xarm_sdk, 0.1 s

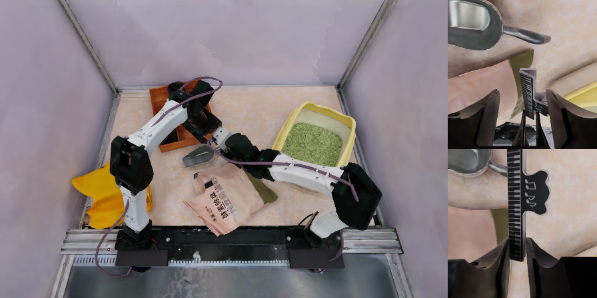R 292 -38 143, 68 35 -65, 67 -65 36, 19. L 358 50 165, 23 -18 -96, 66 -70 29, 53. Camera -166 -16 970, 50 3 -87, 0 -100 -3
right.set_servo_cartesian([291.8, -38.2, 143.0, 151.0, -42.3, 66.4])
right.set_gripper_position(183)
left.set_servo_cartesian([358.4, 50.1, 165.3, 163.2, -2.6, 44.1])
left.set_gripper_position(504)

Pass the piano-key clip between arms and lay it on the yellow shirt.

right.set_servo_cartesian([296.2, -42.1, 160.6, 149.4, -45.2, 65.1])
right.set_gripper_position(0)
left.set_servo_cartesian([365.9, 42.9, 148.5, 160.3, -1.3, 45.3])
left.set_gripper_position(506)
